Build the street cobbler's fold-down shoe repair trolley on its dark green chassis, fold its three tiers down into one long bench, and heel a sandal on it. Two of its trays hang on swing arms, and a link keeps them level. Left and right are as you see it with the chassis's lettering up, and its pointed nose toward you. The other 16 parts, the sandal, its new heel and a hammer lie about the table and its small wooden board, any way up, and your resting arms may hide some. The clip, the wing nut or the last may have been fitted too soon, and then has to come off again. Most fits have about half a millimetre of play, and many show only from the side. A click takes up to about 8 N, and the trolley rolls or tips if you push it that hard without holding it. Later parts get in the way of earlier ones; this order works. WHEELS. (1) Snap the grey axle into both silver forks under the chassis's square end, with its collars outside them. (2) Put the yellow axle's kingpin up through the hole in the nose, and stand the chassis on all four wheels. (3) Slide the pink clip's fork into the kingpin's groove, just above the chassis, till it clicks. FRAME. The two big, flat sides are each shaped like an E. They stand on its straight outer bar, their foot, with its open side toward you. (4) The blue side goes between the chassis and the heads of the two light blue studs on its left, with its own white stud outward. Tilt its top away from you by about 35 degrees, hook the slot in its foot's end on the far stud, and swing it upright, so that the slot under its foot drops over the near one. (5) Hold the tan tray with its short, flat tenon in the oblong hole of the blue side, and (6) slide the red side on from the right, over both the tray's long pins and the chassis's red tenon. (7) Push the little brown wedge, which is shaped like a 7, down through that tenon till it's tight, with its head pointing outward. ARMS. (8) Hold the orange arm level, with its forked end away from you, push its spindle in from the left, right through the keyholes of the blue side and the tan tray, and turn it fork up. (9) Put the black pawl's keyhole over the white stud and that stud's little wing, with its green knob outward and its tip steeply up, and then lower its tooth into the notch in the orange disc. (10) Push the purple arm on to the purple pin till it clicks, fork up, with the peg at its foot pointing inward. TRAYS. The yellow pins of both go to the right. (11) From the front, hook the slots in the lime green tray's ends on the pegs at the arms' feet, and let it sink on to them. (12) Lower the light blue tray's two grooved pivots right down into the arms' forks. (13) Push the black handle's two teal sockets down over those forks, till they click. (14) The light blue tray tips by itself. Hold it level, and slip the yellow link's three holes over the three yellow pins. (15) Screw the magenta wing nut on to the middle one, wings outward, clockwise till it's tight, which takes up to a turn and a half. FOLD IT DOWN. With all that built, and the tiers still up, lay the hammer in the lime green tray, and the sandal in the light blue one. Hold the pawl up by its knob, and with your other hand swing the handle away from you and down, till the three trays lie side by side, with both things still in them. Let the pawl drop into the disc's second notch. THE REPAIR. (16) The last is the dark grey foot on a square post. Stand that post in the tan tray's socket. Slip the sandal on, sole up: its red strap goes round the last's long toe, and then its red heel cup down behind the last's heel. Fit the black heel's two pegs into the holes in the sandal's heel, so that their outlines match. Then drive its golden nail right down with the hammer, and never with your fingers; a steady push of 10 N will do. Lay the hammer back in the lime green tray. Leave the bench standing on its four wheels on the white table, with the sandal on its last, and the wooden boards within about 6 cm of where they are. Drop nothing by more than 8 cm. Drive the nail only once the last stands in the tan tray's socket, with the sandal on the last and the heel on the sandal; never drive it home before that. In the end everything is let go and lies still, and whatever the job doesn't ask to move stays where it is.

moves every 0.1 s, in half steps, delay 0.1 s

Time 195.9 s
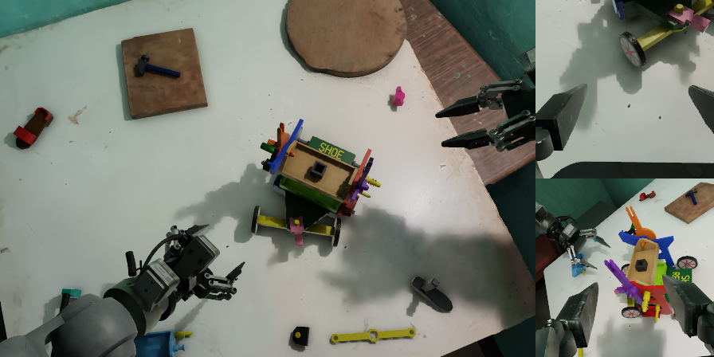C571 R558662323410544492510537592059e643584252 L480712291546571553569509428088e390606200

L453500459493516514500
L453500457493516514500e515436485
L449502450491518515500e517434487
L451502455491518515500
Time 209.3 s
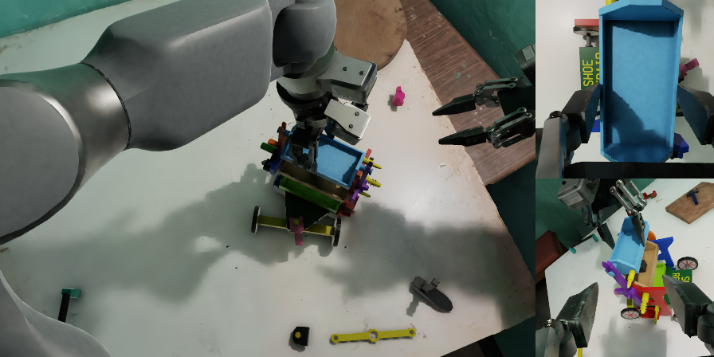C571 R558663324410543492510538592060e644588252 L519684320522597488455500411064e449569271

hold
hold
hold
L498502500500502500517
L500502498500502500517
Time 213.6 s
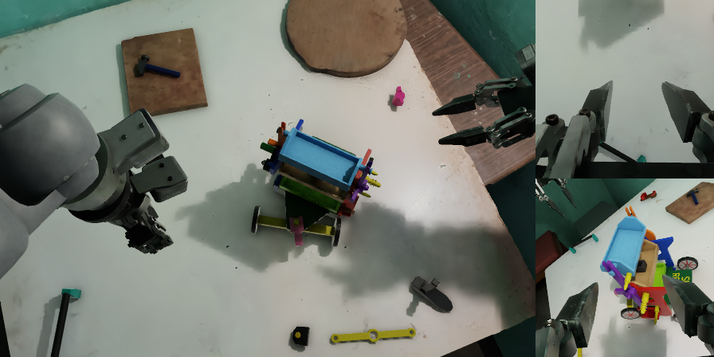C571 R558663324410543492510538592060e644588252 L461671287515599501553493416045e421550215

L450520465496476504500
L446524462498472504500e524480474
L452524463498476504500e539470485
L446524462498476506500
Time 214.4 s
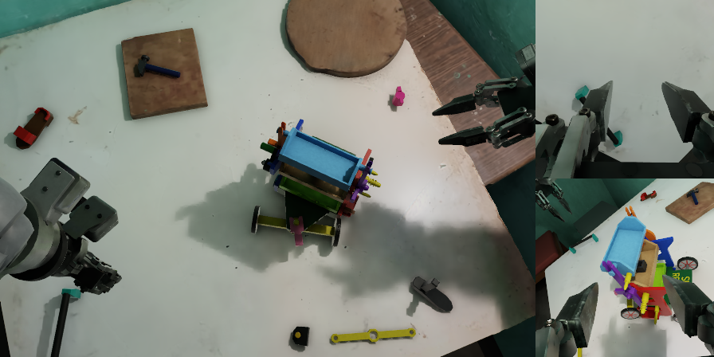C571 R558663324410543492510538592060e644588252 L440680275509599503581494442045e428543206

L449534458496474504500
L454536463496476502500e522490530
L454542465498476502500e525490544
L445548460496476506500
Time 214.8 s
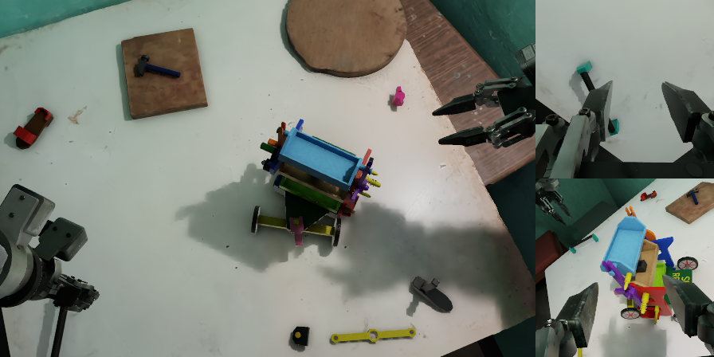C571 R558663324410543492510538592060e644588252 L429687268506600503591496459045e432541210

L468530472496484504500
L472530476496486502500
L460540473498480502500e494510536
L456548467498476502500e489514539
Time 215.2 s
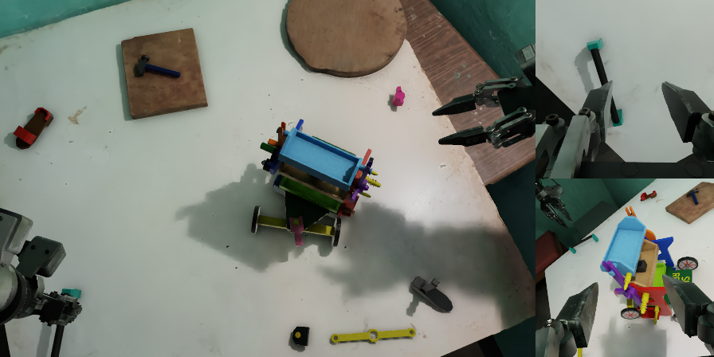C571 R558663324410543492510538592060e644588252 L422693263503600502595498469045e432542214

L466534472496484504500
L473528478496488502500
L475526482498488502500
L475526482498488502500
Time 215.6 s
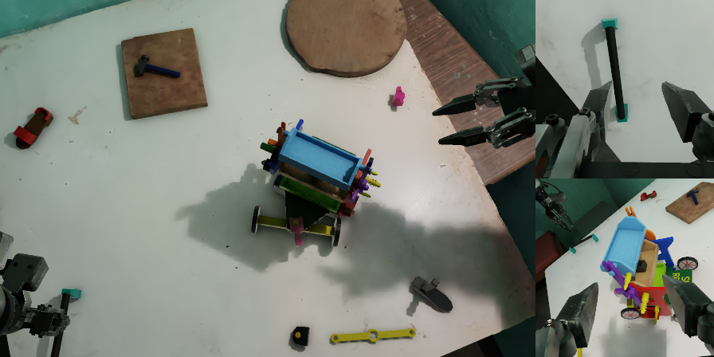C571 R558663324410543492510538592060e644588252 L414701258502600502599498483045e429544219

L483520485498492502500
L485516489500494502500
L489514489500494500500
L489512489498494500500
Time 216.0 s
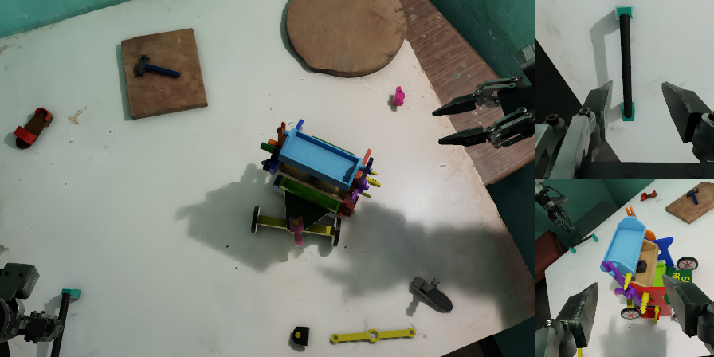C571 R558663324410543492510538592060e644588252 L411704256501600501599499489045e426547221

L489512491
L491512491498496502500
L491512491498494502500
L494508494
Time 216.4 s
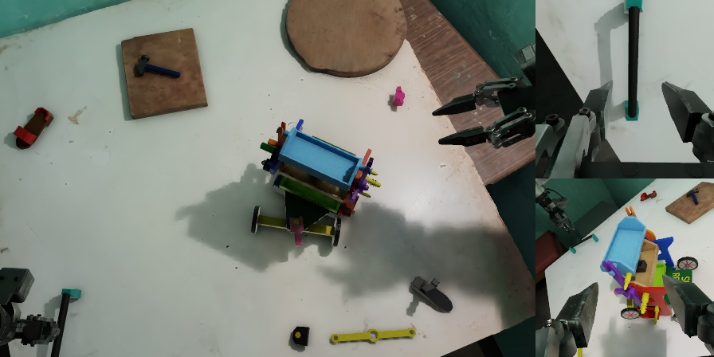C571 R558663324410543492510538592060e644588252 L409706255500600501600500492045e425548221

L496504494
L498502496
hold
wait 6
L502526498504500500484
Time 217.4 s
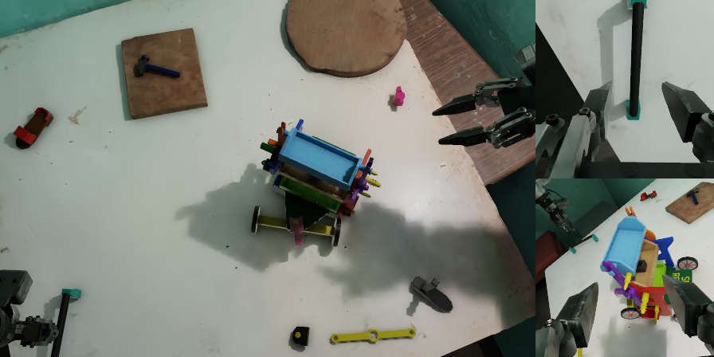C571 R558663324410543492510538592060e644588252 L408707254500600500600500494045e423549222

L502548496508500503484
L509552491506498500488
L509538493
L504530496
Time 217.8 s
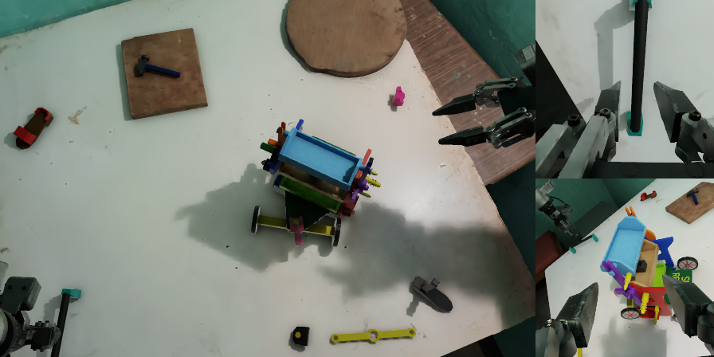C571 R558663324410543492510538592060e644588252 L408715254499600504600502494030e418554223

L502526500
L500520504502500500500
L500516504
L500514504
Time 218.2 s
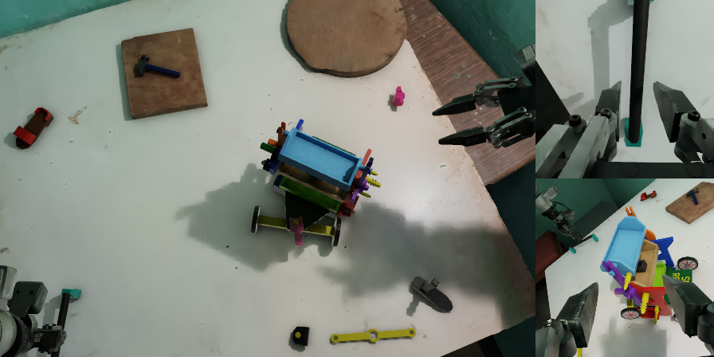C571 R558663324410543492510538592060e644588252 L408720253499600505600502495029e415558224

L500508502
L500508504
L500512504
L502514504
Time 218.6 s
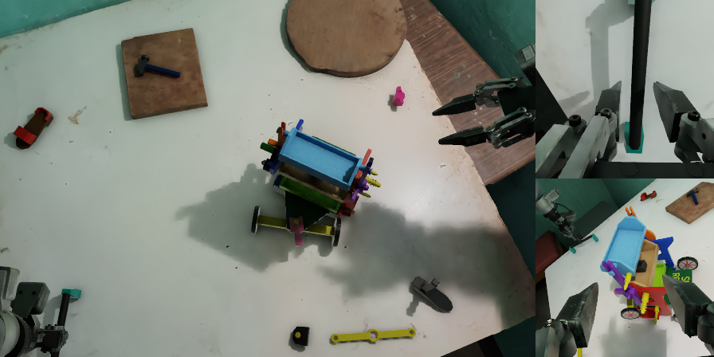C571 R558663324410543492510538592060e644588252 L408722253499600505600502495029e414559224

L500506504502502500471
L500502502502502500471
L500500500500500500481
L502500500500500500489
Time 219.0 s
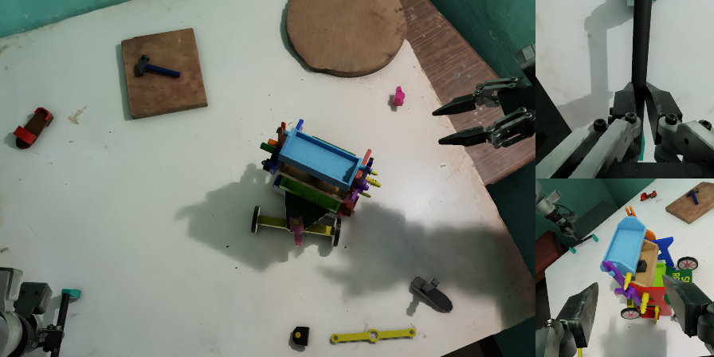C571 R558663324410543492510538592060e644588252 L408724254498600505600502494012e412561225

L502500500500500500489
L500500500500500500489
L500500500
L502500500
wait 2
L500490500
L500480500
L511456509500506500490
L525438516500512500490
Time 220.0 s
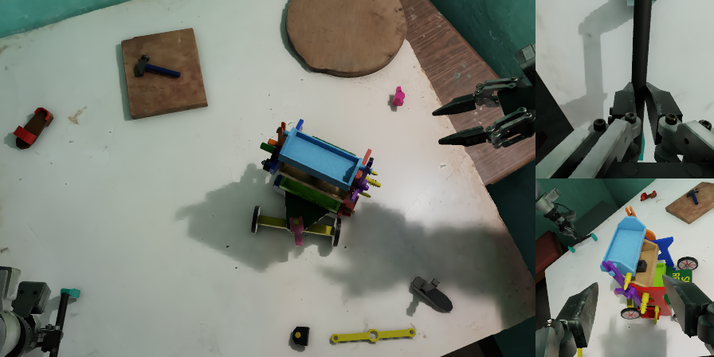C571 R558663324410543492510538592060e644588252 L409721254499600505600502493012e415558224

L540442529502520500490
L552458534500526500490
L554468532500526500490
L552468534500526502490
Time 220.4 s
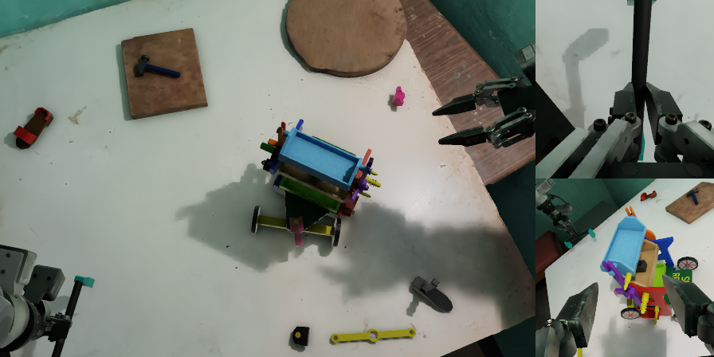C571 R558663324410543492510538592060e644588252 L417711259499600505598502479012e422551223

L554466532500526500490
L552468534500526500490e519484493
L550468532500526500490
L556466536502528500490
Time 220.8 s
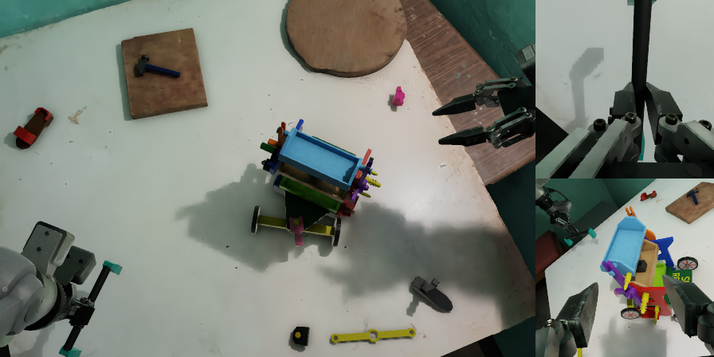C571 R558663324410543492510538592060e644588252 L427705264500600504592502462012e427547223

L550468534502524502490
L550468534500526500490
L554466534500528500490e545476515
L548468533500524502490e551476520
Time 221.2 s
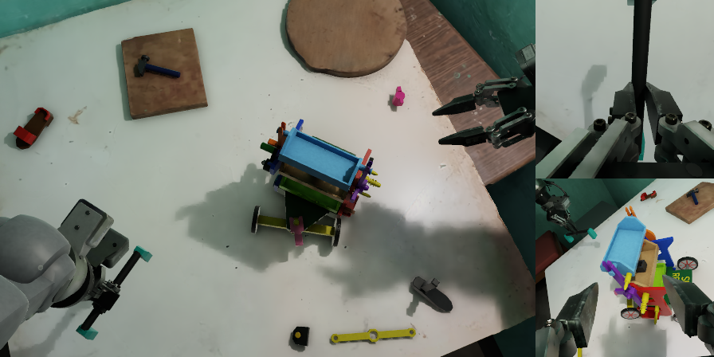C571 R558663324410543492510538592060e644589252 L438698271501600504584502445012e432544224

L548470531500524502490
L552468534500528500490
L546468535502526502490
L546468537502524502490e551482512
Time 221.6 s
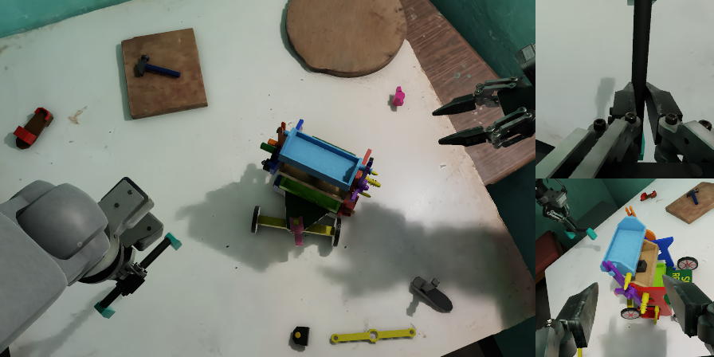C571 R558663324410543492510538592060e644589252 L448692276501600504573502431012e440540227

L552466536500526500490e555482514
L546468535500526502490
L548468537502526502490
L552466538500528502490
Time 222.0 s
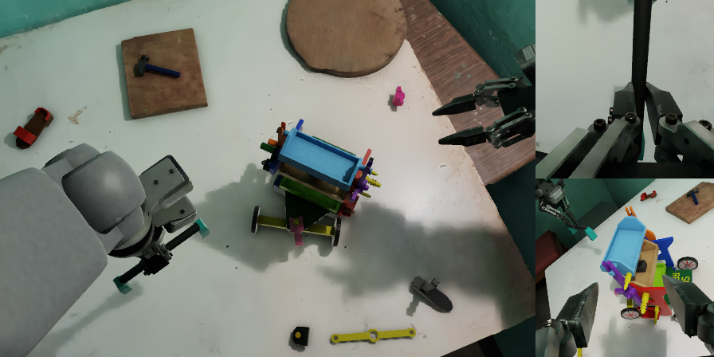C571 R558663324410543492510538592060e644589252 L458686282501600503559502419012e449537228

L548468535500524502490
L548468537502524500490
L552466538502528500490e506500504
L548466537502526500490e502502506
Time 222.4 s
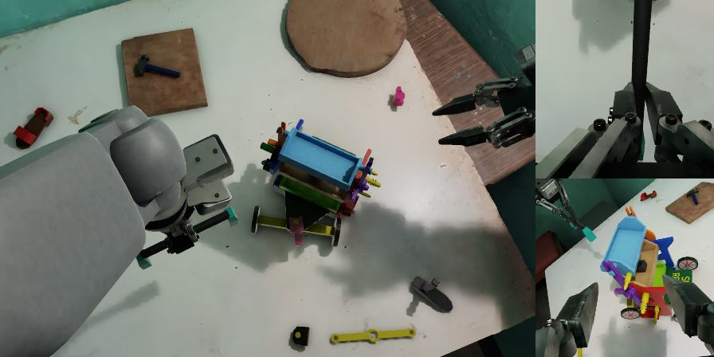C571 R558663324410543492510538592060e644589252 L469680288501600502543501410012e454536230

L552468538502524500490
L554468538500526502490
L550470537500524502490
L549470539502524500490e495508520
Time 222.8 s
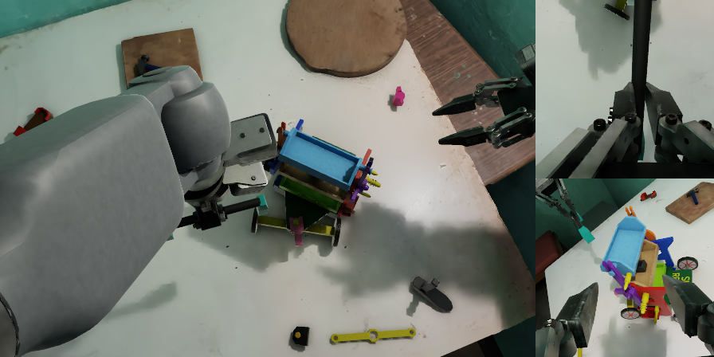C571 R558663324410543492510538592060e644589252 L479674294501600501526501403012e456536232

L553470540502528500490e487512521
L554472536502524498490
L554472536502524500490
L556472538500528500490
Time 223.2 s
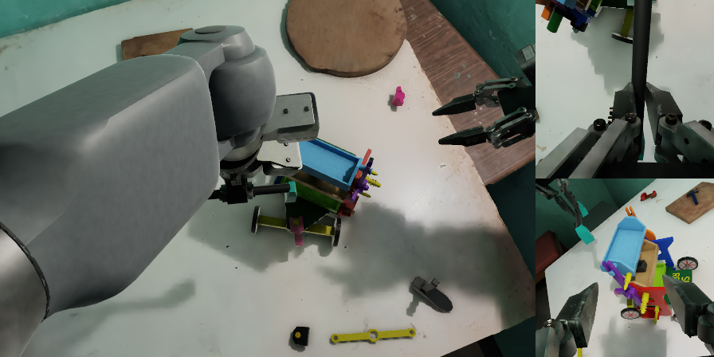C571 R558663324410543492510538592060e644589252 L488669300501600501511501401012e457537236

L550476537500526500490e494518534
L549482539502524500490e485524541
L563486540500528498490
L554488534500524500490
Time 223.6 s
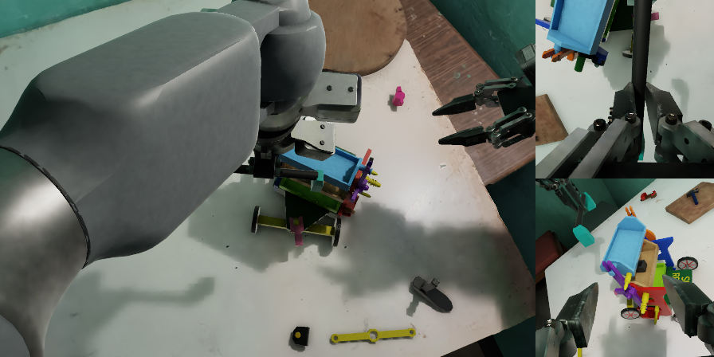C571 R558663324410543492510538592060e644589252 L499665307501600500489500401012e458541243

L550492535502522500490e501526542
L550496535502524500490e493532548
L554498530500522498490
L531496520500514498490
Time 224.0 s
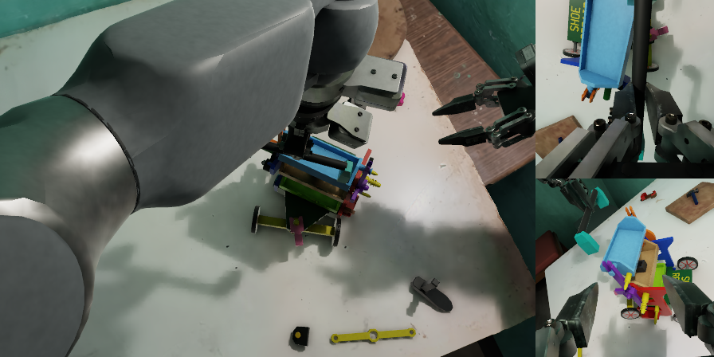C571 R558663324410543492510538592060e644589252 L509664313500600500472500404012e460545251

L523496518500510500490e492522526
L521496519500510500490e488526529
L529498516500512498490
L521496515500510500490
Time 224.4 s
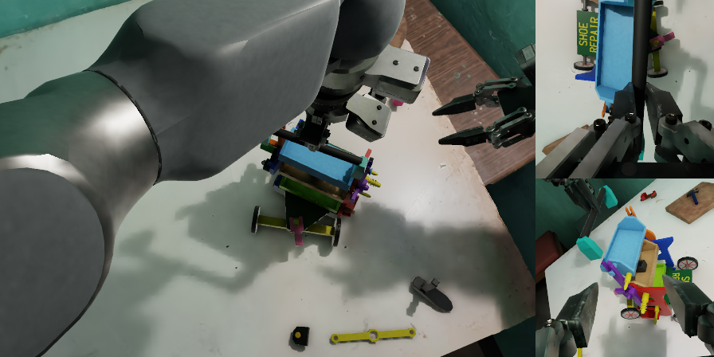C571 R558663324410543492510538592060e644589252 L514664316501600500464500407012e460549256

L517496513500508500490e495518520
L513498513502506500490e485522521
L515498509500504498490
L515498509500506500490
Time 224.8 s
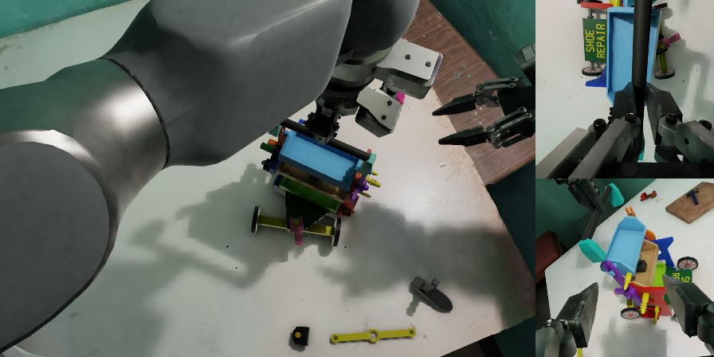C571 R558663324410543492510538592060e644589252 L517663318500600500459500409012e460552260

L513496511502506500490
L508498507e493512512
L502498504e489512509
hold
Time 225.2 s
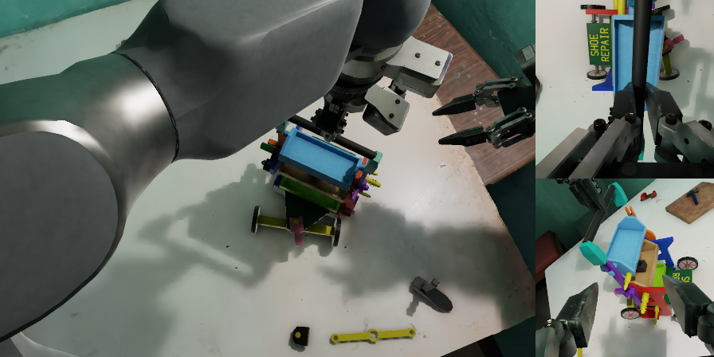C571 R558663324410543492510538592060e644589252 L519663319500600500456500410012e460553262

L502496504
L500498504
hold
hold
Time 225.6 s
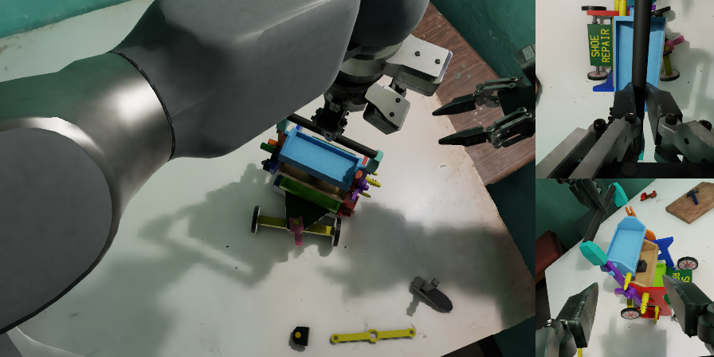C571 R558663324410543492510538592060e644589252 L519663320501600500456500410012e459554262

hold
L498502502498500498490
L498504504496502496490
L497504508494502494490
L497504508494500494490
L498504506e481520513
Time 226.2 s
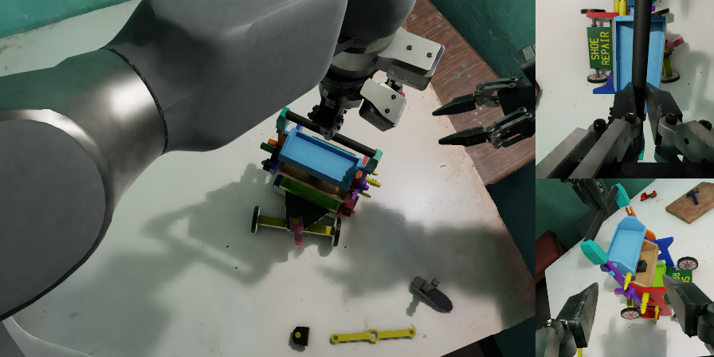C571 R558663324410543492510538592060e644589252 L519664321503600497455499411012e458556263

L498506500e483516511
L502506498
L502506498
L502506500
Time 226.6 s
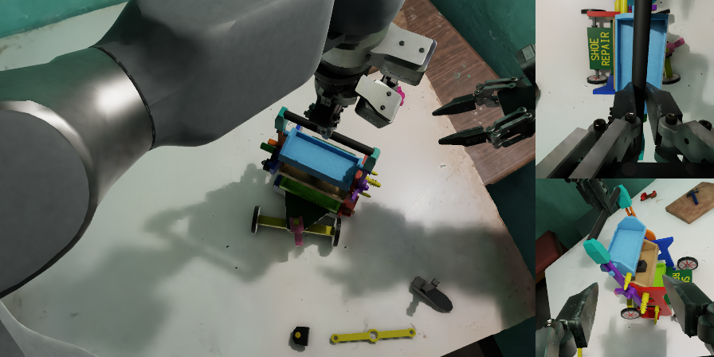C571 R558663324410543492510538592060e644589252 L519665321504600497455499410012e456558265

L500508498
L500508498
L500508498
L500506500e489512507
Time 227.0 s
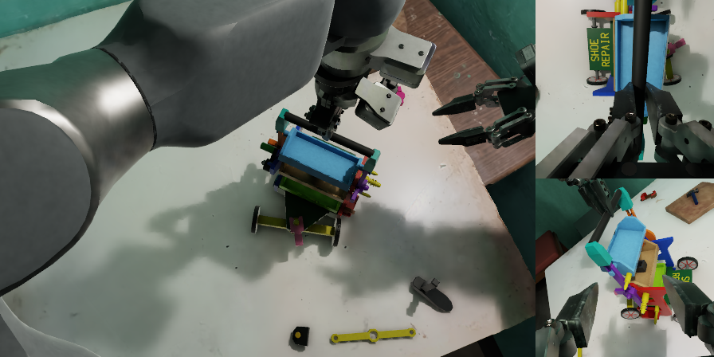C571 R558663324410543492510538592060e644589252 L519666321505600497455499411012e455559265

L500506500e489514509
L502504496
hold
hold
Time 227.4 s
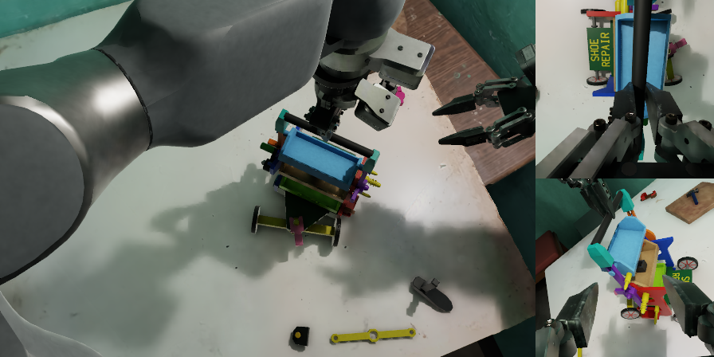C571 R558663324410543492510538592060e644589252 L519667321505600497455499410012e454560266

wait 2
L500506498
L500508498
L498510498498500502490
L498510498
L500512498
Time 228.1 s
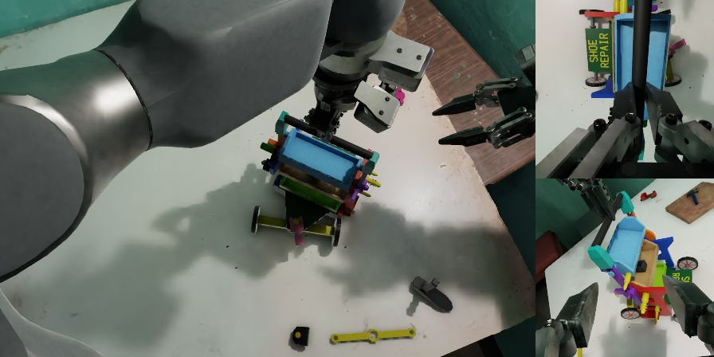C571 R558663324410543492510538592060e644589252 L519667321504600496455498411012e454561266

L498512498
L498512498
L498510498
L498508498
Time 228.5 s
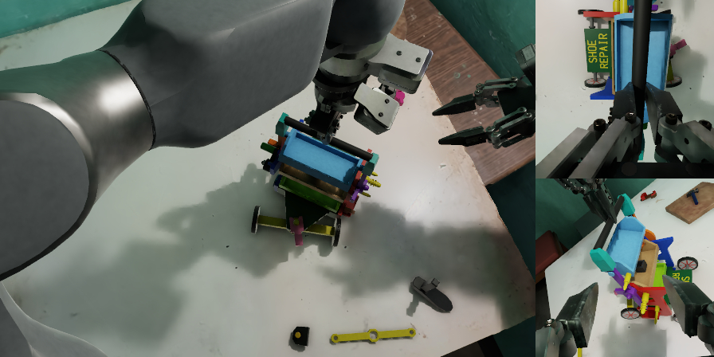C571 R558663324410543492510538592060e644589252 L519669321504600496455498411012e454561267

L498506498e496510506
L498504500e496510506
hold
hold
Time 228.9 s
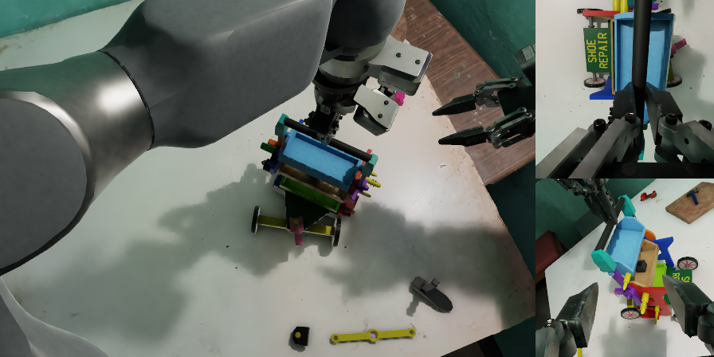C571 R558663324410543492510538592060e644589252 L519669321504600496455498411012e454562268

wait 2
L500498498
L500498498500500500518
L500500500500500500518
L500500500500500500515
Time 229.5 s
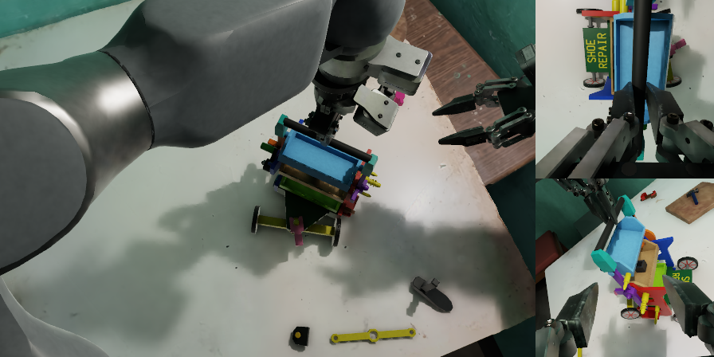C571 R558663324410543492510538592060e644589252 L519669320504600496455498411013e454562268

L500498502502500500506
L500496502
L500496502
L502496502
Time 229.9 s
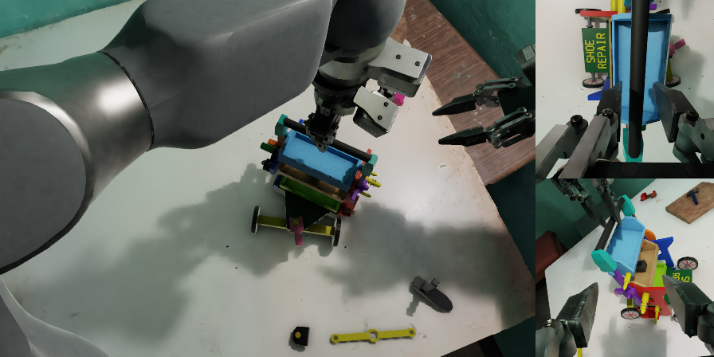C571 R558663324410543492510538592060e644589252 L519670320504600496455498411028e454562268

L500498502
hold
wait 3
R496518476503496488487 L500490500
R491534451507494478487 L500478502
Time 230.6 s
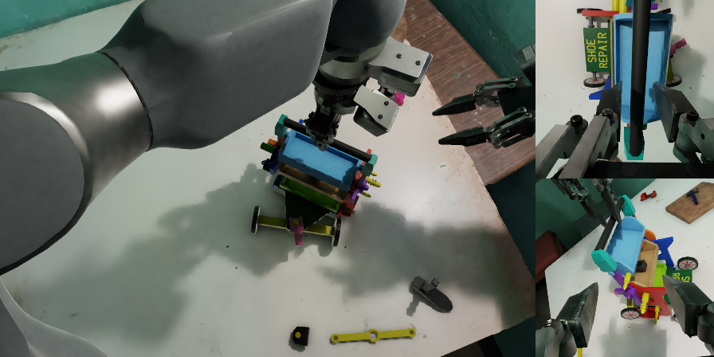C571 R558664323411545492510537592058e644588252 L519669320504600496455498411028e454562267

R488530447507492480490 L500476502
R486530445505492480500 L500468504498500498500
R488538441506492476500e512482475 L498458502494500498500
R488530443505492480500e512488477 L500458506
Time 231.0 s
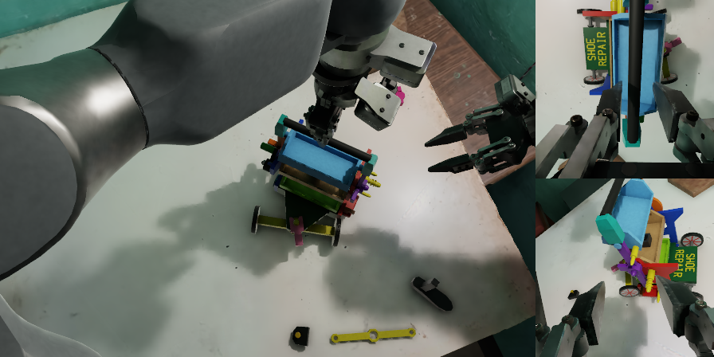C571 R556672313420559490511531595048e645582248 L518664320504600495455497411028e454561267

R484526447505492482500 L500498506488498493540
R484534443508490476500 L498536500479498491540
R486532445506490478500 L492548501479496491540
R486532443506492478500e501486488 L492548501479496491528
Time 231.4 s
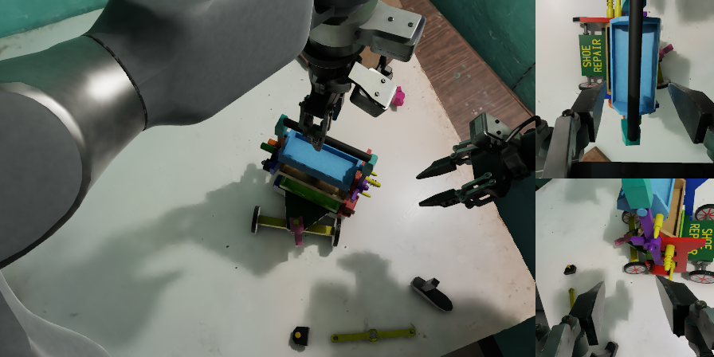C571 R554679303430571489510524596047e646579244 L518664321508599485455490411062e453564269

R488538441508492476500e501488490 L494550504477496490517
R484528443505490482500 L494548504478496493508
R486530443505490480500 L496526504488496495500
R488538441508490476500 L500508502e514496501
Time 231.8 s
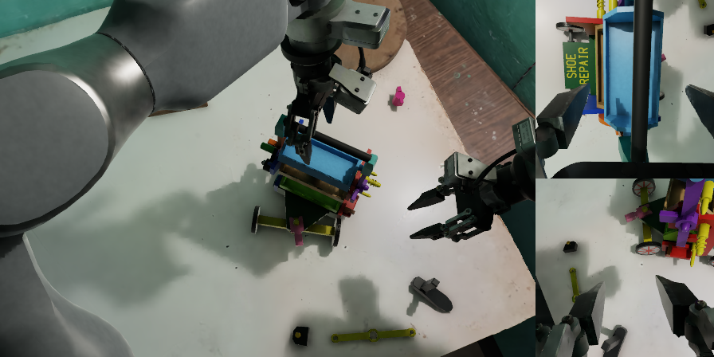C571 R552686293443581490509518598047e645575243 L516673321514595472457480412084e453573275

R488534441506490478500 Le514486497
R488534441506490478500e479486513
R488540441508490476500e471484520
R484532443505490480500
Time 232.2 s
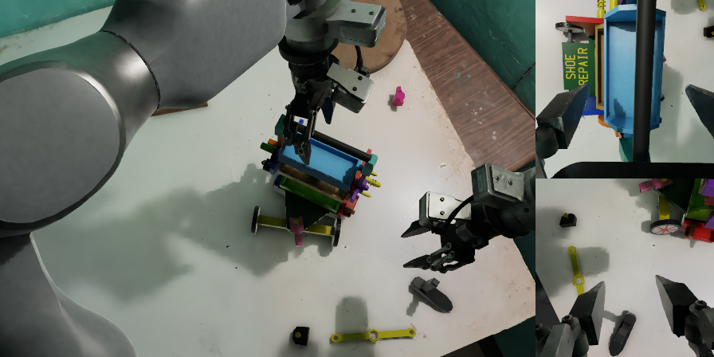C571 R550694283458590492506512599047e640571245 L516673321515595471457480412084e455572275

R486534439504490478500
R486538439506490476500
R486536439506490478500e421462537
R488536439506490478500e405460540
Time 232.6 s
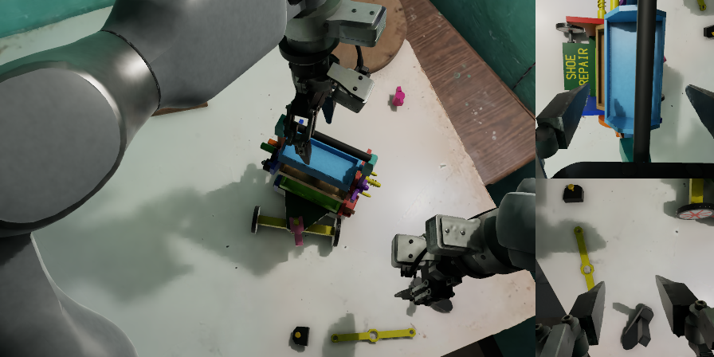C571 R548700274471596495503507600047e633568250 L516673321515595471457480412084e455572275

R496536446506490476500 Le510490497
R494534445504490478500 Le512490497
R492520463501492488500e418474520
R492516469501494490500e417470512
